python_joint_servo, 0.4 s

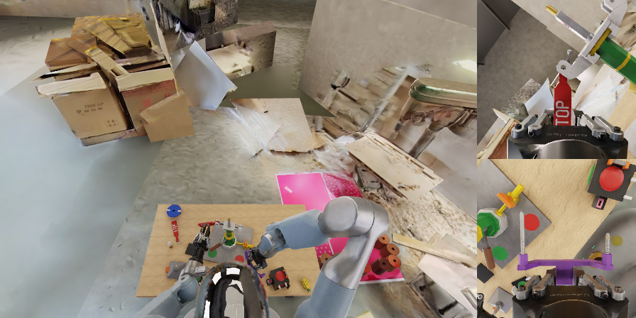R joints -100 -72 48 125 -121 -3 21, 304 -82 563, -6 29 -95, -84 -52 -11, 26. L joints 62 -51 12 -105 22 15 -32, 514 128 541, 98 -21 0, -12 -55 -83, 27. Camera -59 1 1676, 68 -3 -74, -1 -100 2
right.servo_j([-1.739, -1.253, 0.846, 2.181, -2.115, -0.051, 0.372])
right.gripper.move(0.026)
left.servo_j([1.077, -0.893, 0.204, -1.827, 0.378, 0.260, -0.561])
left.gripper.move(0.027)

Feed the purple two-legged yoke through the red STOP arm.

right.servo_j([-1.810, -1.388, 1.046, 2.050, -2.236, -0.023, 0.513])
right.gripper.move(0.008)
left.gripper.move(0.009)
